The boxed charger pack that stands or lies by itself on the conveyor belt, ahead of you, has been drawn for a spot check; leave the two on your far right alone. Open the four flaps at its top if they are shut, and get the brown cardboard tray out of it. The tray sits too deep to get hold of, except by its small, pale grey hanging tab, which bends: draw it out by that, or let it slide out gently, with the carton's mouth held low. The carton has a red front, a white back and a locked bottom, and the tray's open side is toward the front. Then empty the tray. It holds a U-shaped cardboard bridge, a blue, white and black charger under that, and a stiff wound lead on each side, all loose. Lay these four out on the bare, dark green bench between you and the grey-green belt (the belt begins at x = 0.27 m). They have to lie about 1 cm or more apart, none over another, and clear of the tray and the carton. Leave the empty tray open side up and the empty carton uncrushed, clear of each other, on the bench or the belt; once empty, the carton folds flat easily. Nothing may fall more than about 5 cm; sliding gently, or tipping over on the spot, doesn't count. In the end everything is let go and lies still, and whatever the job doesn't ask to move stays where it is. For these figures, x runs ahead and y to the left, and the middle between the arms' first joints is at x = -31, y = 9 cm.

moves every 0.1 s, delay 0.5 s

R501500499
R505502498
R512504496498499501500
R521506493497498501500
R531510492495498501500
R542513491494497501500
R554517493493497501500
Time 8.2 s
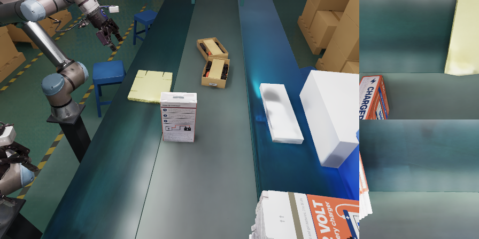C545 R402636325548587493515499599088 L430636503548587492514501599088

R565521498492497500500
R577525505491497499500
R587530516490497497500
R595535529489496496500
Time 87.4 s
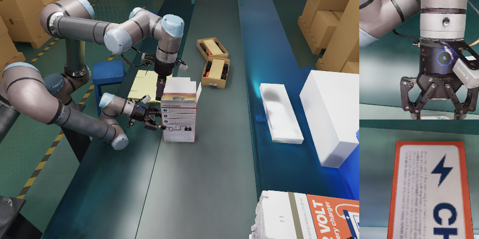C545 R483714455590542493507500600069 L475661447479598501504500600088

L515495521491499495500
L514499521491499495500
L513500520492499496500
L513501520492499496500
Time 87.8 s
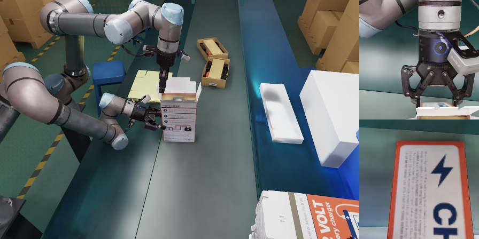C545 R483714455590542493507500600069 L480653451486599494504507600054

L513501520492499496500
L513501520492499496500
L513501520491499496500
L513501521491499496500
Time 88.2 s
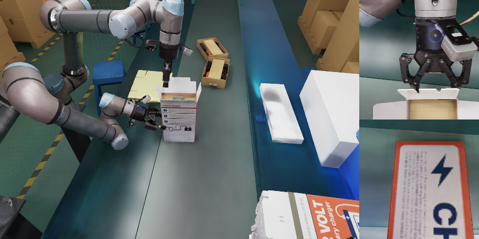C545 R483714455590542493507500600069 L484652455490599486503514599055

L513501521491499496500
L513501521492499496500
L513502521492499496500
L513503520492499496500
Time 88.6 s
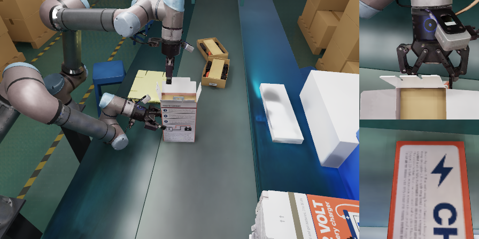C545 R483714455590542493507500600069 L487652460493598480503520598055

L514503520491499496500
L514503520491499496500
L514503520491499496500
L513504520492499496500
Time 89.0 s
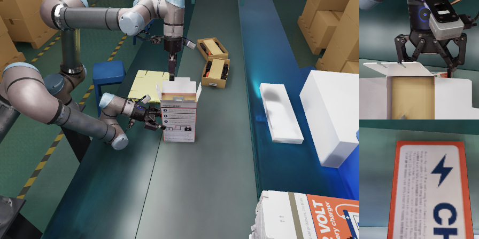C545 R483714455590542493507500600069 L491653465496596473503527596055

L512504517493499497500
L509508511495500498500
L507511505497500499500
L505514500
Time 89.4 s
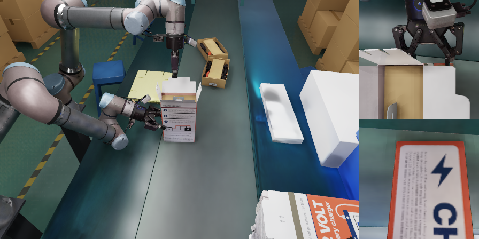C545 R483714455590542493507500600069 L494653469500594466503534594055

L504515498
L503515497
L503514496
L502513496
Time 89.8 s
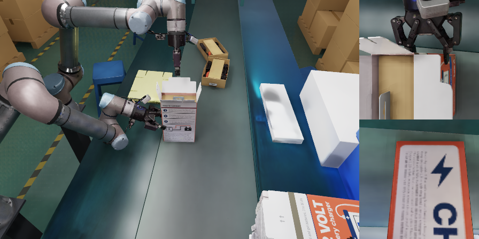C545 R483714455590542493507500600069 L496654473503592461504539592055

L502512495
L502511496
L502511496
L501510497
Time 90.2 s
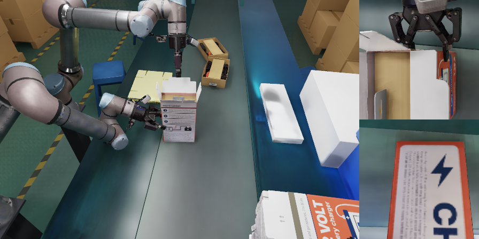C545 R483714455590542493507500600069 L497657473503592461504539592055

L501509497499500500500
L501508497
L501508497
L501507497
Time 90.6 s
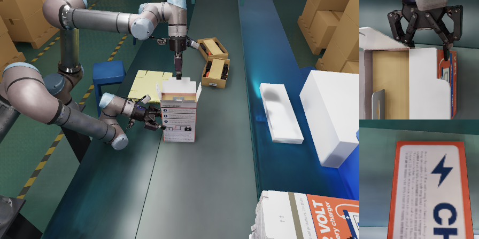C545 R483714455590542493507500600069 L498659472503592461504539592055

L501507497
L501506497
L501507498
L501507498
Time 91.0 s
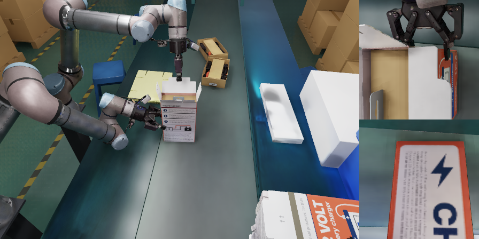C545 R483714455590542493507500600069 L498660471503592460504540592055

L501507498
L501506498
L501506498
L501506498
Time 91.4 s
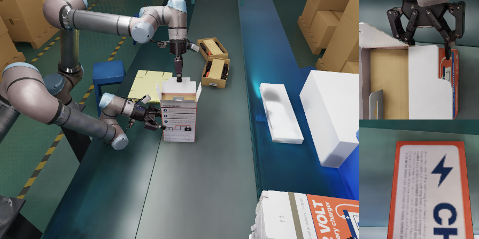C545 R483714455590542493507500600069 L498661471503592460504540592055

L501506498
L501505498
L500505498
L500504498
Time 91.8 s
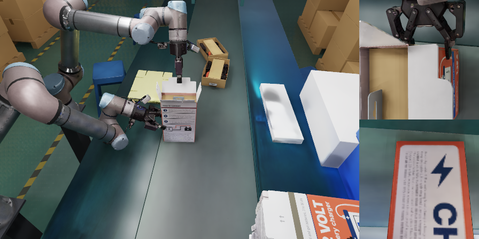C545 R483714455590542493507500600069 L498662471503592460504540592055

L500503499
L500503499
L500502499
L500502499
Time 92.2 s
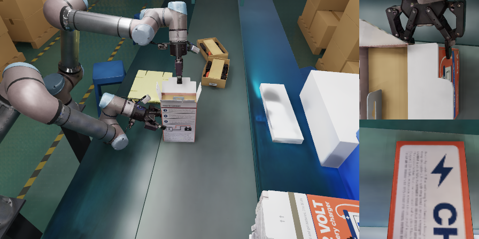C545 R483714455590542493507500600069 L498663470503592460504540592055

L500502499
hold
hold
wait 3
L500496498500500501500
